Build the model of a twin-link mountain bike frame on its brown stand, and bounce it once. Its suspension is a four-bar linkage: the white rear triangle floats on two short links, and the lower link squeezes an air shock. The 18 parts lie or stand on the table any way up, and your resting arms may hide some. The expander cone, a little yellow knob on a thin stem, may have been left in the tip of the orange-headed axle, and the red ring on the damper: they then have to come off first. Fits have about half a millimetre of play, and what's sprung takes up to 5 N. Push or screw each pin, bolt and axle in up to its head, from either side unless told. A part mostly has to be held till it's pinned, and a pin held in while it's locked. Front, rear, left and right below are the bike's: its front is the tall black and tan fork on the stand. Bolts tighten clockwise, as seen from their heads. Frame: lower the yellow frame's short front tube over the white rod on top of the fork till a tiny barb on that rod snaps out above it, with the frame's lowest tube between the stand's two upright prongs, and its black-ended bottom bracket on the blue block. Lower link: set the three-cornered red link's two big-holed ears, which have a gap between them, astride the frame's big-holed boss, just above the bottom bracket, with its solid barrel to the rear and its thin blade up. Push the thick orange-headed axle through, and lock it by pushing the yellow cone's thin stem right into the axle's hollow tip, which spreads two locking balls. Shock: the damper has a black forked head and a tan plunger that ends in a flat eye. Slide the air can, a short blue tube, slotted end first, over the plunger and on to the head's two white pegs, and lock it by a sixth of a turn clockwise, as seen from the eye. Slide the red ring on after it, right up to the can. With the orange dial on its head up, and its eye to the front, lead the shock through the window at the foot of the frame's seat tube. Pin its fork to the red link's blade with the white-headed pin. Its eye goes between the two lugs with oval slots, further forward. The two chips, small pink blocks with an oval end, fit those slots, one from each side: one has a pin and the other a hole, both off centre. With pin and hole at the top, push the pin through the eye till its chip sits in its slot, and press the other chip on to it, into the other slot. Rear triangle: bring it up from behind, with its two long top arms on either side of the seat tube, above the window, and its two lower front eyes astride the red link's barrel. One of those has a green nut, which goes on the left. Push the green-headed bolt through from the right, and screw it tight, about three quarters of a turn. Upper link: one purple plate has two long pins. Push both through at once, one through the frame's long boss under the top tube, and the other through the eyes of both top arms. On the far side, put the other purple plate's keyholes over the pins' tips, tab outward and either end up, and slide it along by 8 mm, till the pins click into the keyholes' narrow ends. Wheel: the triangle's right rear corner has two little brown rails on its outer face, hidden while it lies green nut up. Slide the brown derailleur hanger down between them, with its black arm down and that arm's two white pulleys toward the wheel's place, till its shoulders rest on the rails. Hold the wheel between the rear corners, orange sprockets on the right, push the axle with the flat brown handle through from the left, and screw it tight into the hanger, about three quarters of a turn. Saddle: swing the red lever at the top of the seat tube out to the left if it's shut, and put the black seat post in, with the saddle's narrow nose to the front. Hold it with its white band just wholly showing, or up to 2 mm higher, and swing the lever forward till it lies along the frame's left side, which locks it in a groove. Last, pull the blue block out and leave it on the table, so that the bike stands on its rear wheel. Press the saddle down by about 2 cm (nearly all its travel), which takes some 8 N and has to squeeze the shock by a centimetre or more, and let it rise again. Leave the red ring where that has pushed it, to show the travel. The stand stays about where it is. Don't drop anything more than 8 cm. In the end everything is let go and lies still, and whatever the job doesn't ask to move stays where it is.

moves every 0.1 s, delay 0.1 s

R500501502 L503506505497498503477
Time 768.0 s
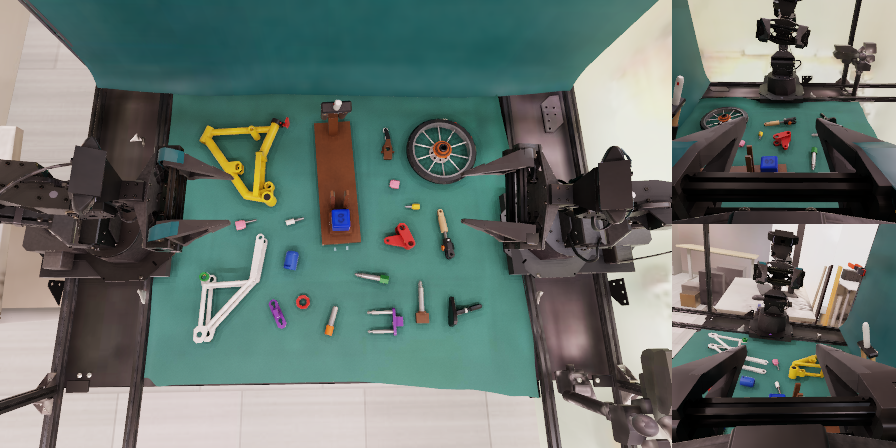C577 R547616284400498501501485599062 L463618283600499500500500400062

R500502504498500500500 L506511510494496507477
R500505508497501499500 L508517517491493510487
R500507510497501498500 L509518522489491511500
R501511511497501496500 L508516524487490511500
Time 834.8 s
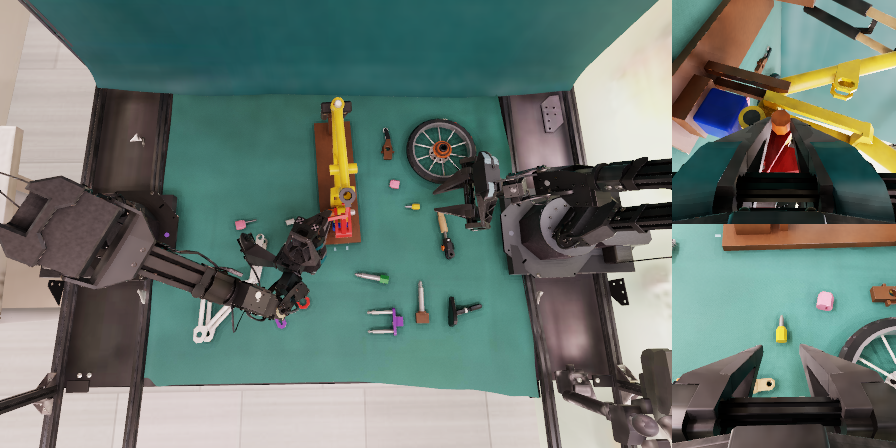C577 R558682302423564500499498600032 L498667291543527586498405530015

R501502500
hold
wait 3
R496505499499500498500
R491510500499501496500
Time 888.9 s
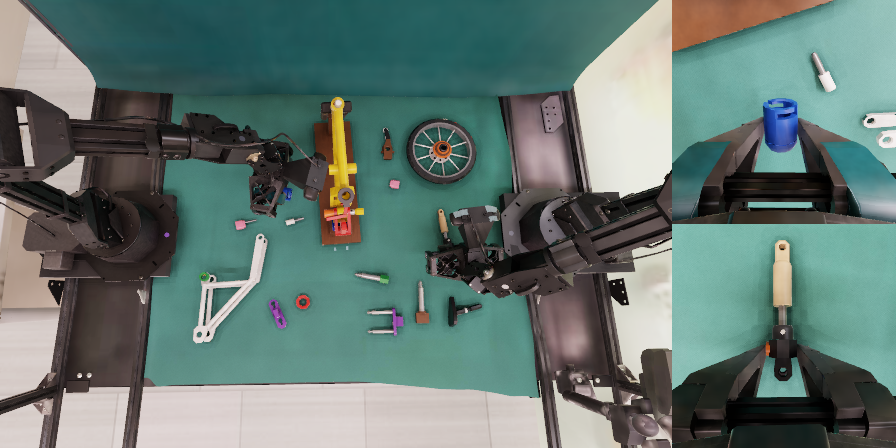C577 R567693276495592540599500512026 L473683307513599494481497402026

L502502520502486497490
L502502519501487498490
L502502520501487497490
L502501521501486497490
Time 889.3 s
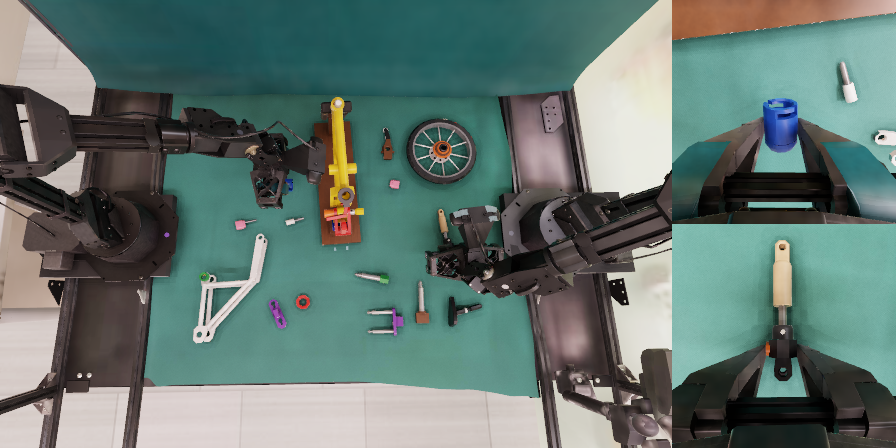C577 R567693276495592540599500512026 L473684312516599498497498400026

L502501521501486497490
L501502520502487497490
L501508517502490497490
L501513513501494498490
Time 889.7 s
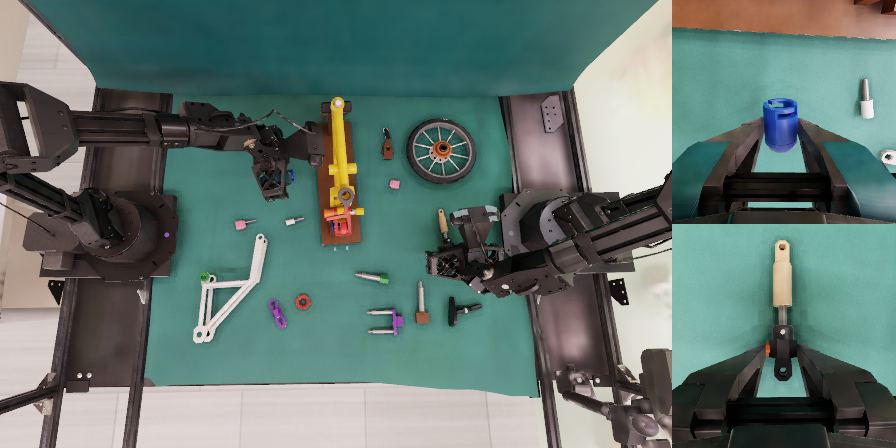C577 R567693276495592540599500512026 L474685317520598501514499401026

L501512509501496499490
L500511507
L500510507
L500509506
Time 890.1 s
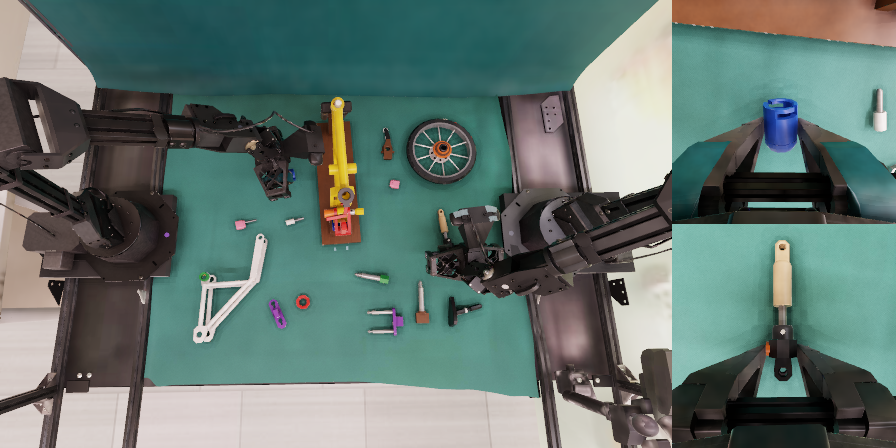C577 R567693276495592540599500512026 L474689318520598502517499401026

L500509505
L500509506
L499509505
L499506505
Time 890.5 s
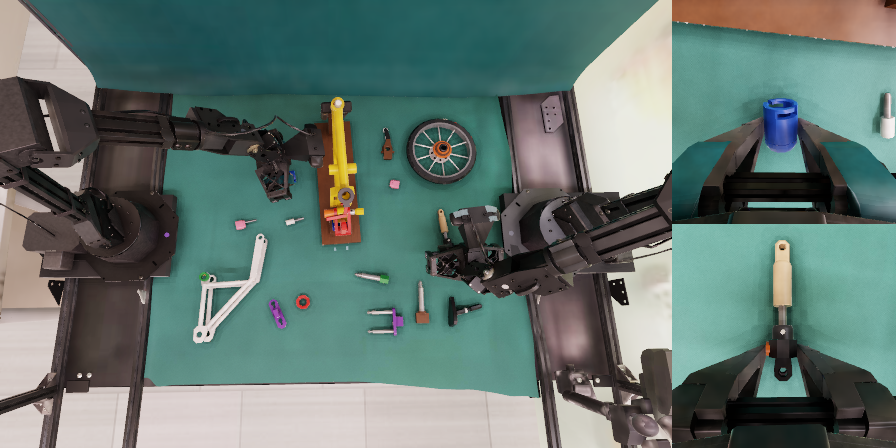C577 R567693276495592540599500512026 L474692318520598502517499401026

L500503506
L499502505
L500500505
L500500505
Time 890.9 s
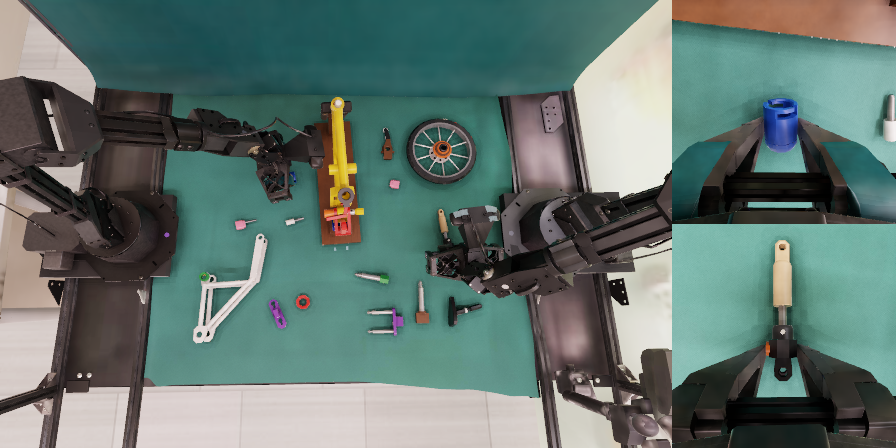C577 R567693276495592540599500512026 L474693318520598502518499402026

L500500505
L500500505
L500500503
hold
hold
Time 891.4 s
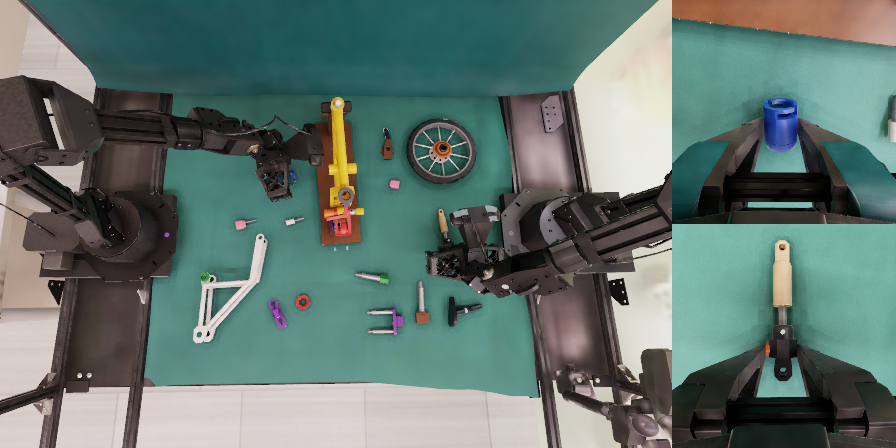C577 R567693276495592540599500512026 L473693319520598503518499402026

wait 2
L501500500500500500514
L500500499500500500514
L501500499500500500512
hold
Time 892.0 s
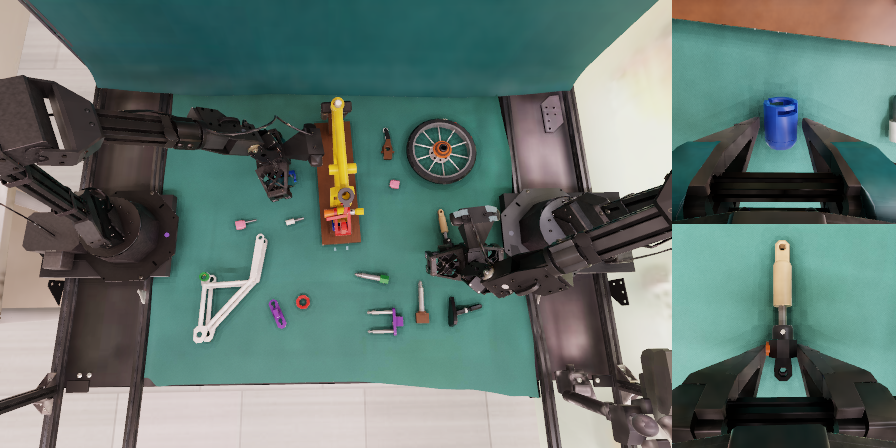C577 R567693276495592540599500512026 L473693319520598503518499402038

hold
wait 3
L498489500
L496479500
L498469503502498496500
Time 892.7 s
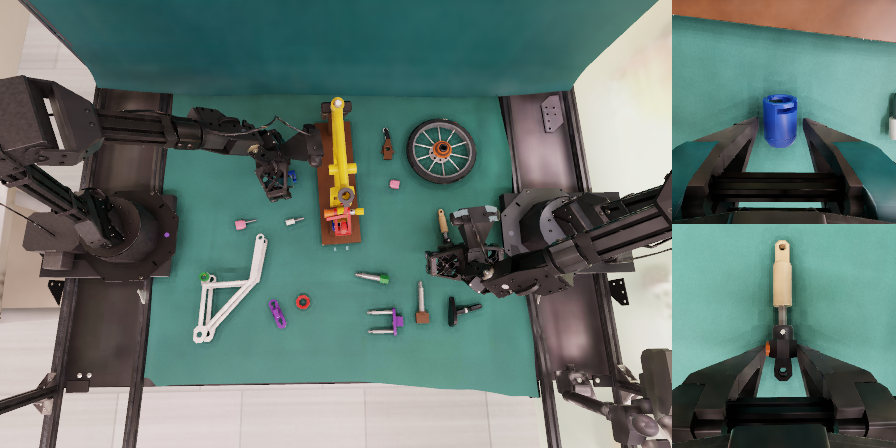C577 R567693276495592540599500512026 L473693319519598502518499402039

L500465506503496493500
L503471512505494489508
L503480515507491487508
L505484517508490485500
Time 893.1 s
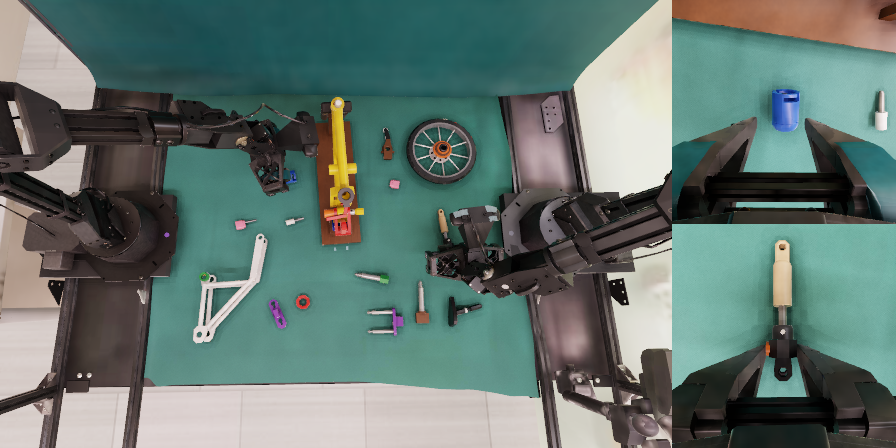C577 R567693276495592540599500512026 L473684321527596507523501403044

L506483518508490483500
L507481518508490481500
L506479518507490481500
L504477517507490481500
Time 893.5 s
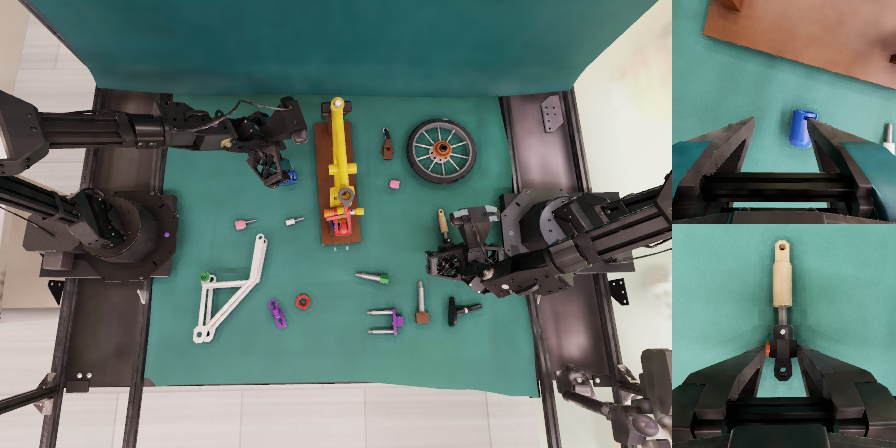C577 R567693276495592540599500512026 L476678328545587521536504407046

L504476516507490480500
L504474512508493479500
L505473508509496479500
L505472503509499479500
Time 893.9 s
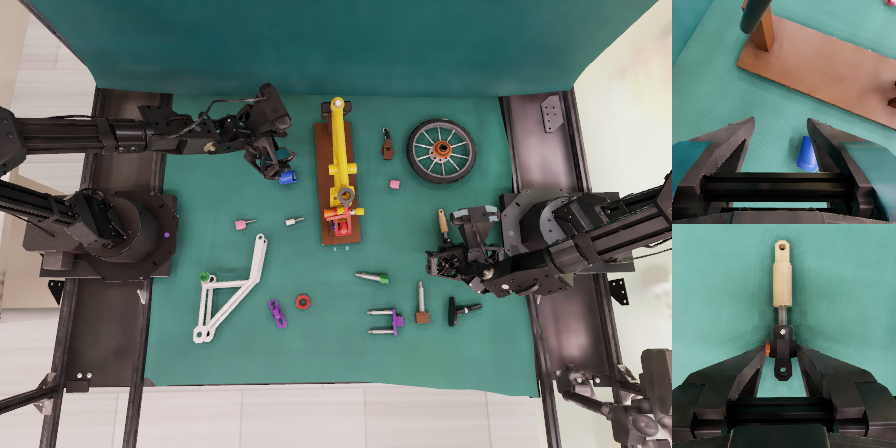C577 R567693276495592540599500512026 L478671331559574532545502411046

L506471499509501479500
L507470492508504479500
L507470486508506479500
L505470481507508479500
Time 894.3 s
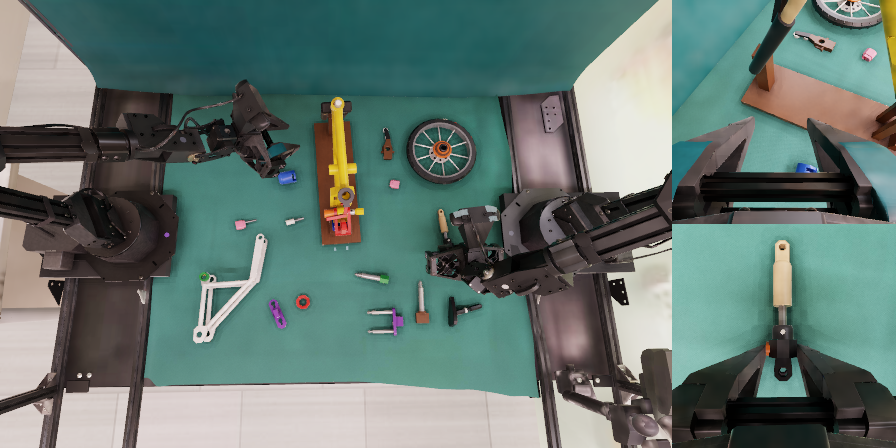C577 R567693276495592540599500512026 L481661331577551538545499411046

L504470477505509480500
L503469473504510480500
L501470470503511480500
L497481470502512483500
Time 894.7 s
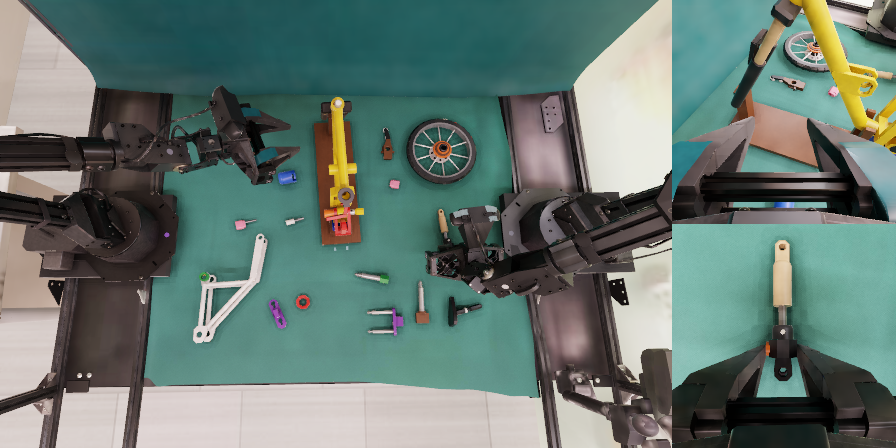C577 R567693276495592540599500512026 L482652325589532533537494407046

L493493471502512487500
L490514484502508497500
L488530496502504505500
L487542505502501511500
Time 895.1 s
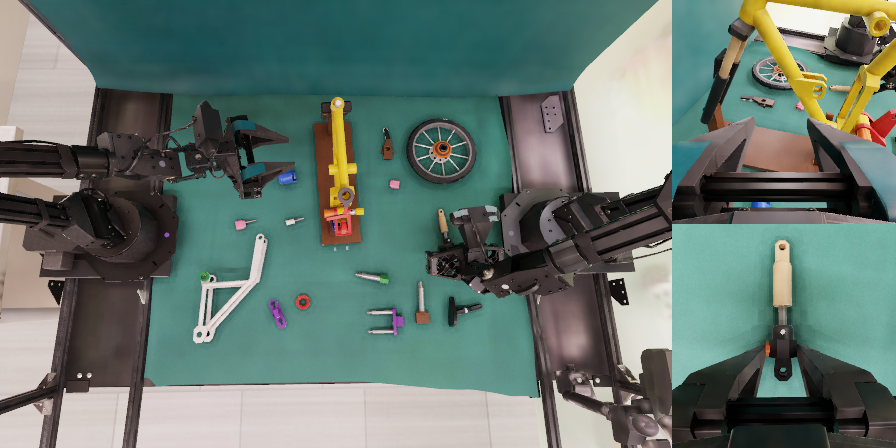C577 R567693276495592540599500512026 L481650317595520522524493403046

L490532505502501509500
L488531503501501508500
L485536502501501510500
L483543503500501512500
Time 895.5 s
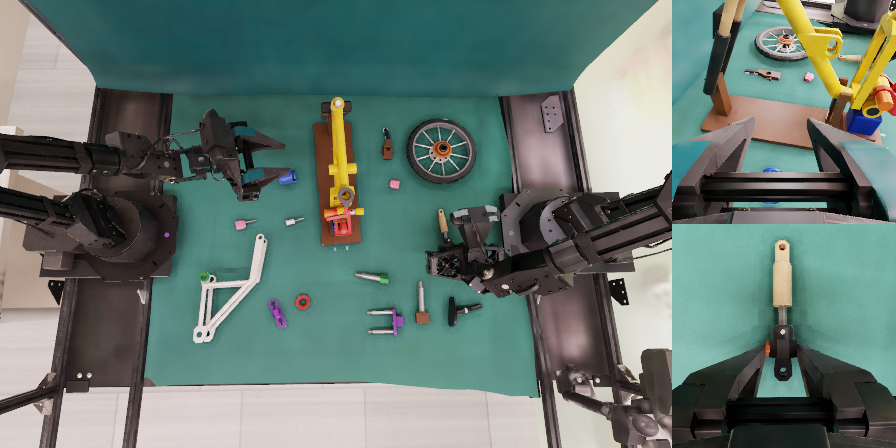C577 R567693276495592540599500512026 L477661318593530521523497403046

L487531501500501509500
L486528500500501507500
L485528498499501507500
L484529499499501508500
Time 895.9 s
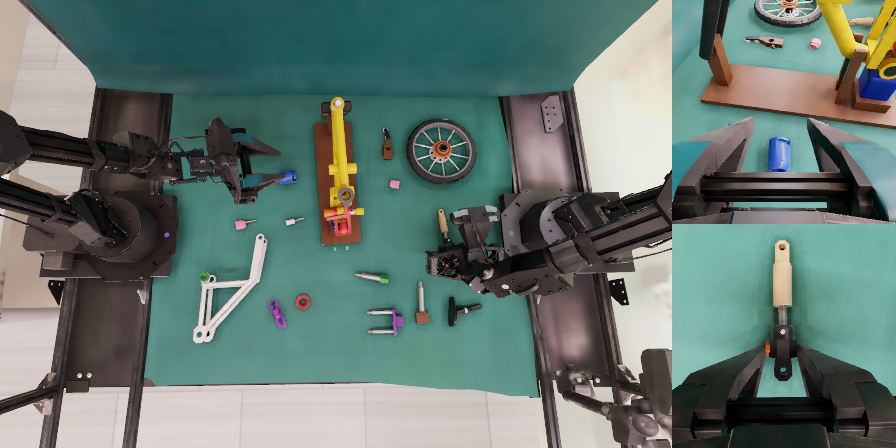C577 R567693276495592540599500512026 L473673319590540520522500402046

L486525498499501507500
L489519498499501505500
L490516498499501504500
L490514498499501504500
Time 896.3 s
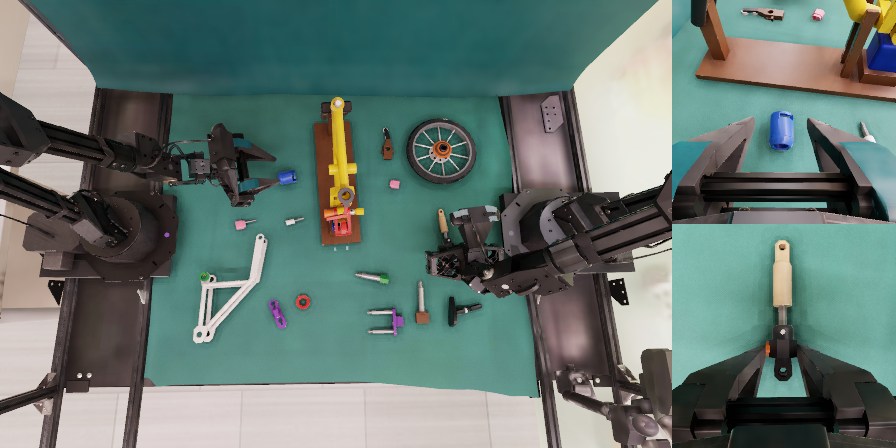C577 R567693276495592540599500512026 L470679319587545518521500402046

L490513497499500504500
L491511497500501503500
L491512497499501503500
L491511498499500503500
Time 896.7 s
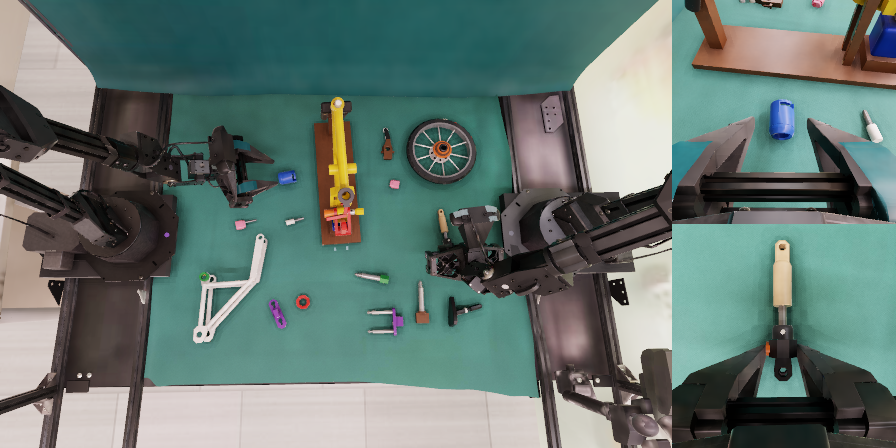C577 R567693276495592540599500512026 L468681318586547518520501402046

L491511497499500503500
L493508497
L494506498
L495504498
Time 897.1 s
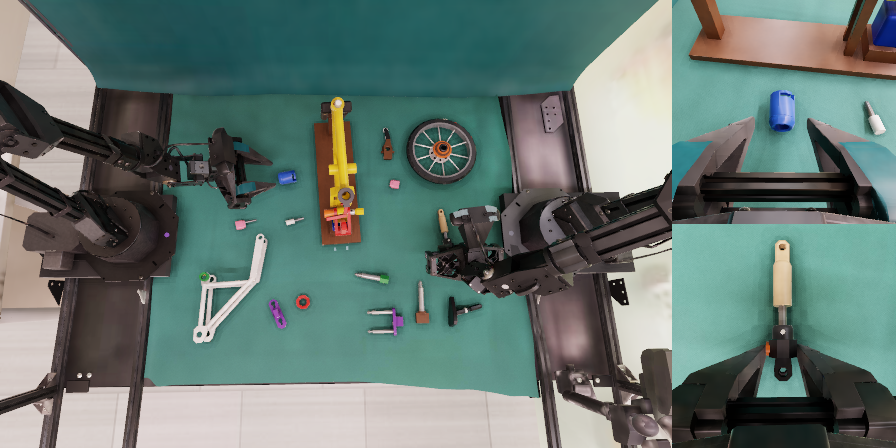C577 R567693276495592540599500512026 L467683318585549517519500402046

L495504498
L496504497
L496504497
L496503498
L498501499
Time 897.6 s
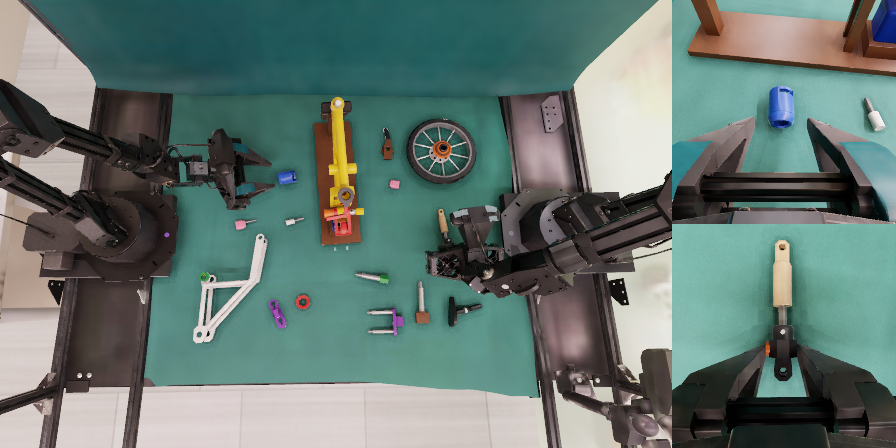C577 R567693276495592540599500512026 L466684318585550517519500402046

hold
hold
hold
L504505501
L509511502
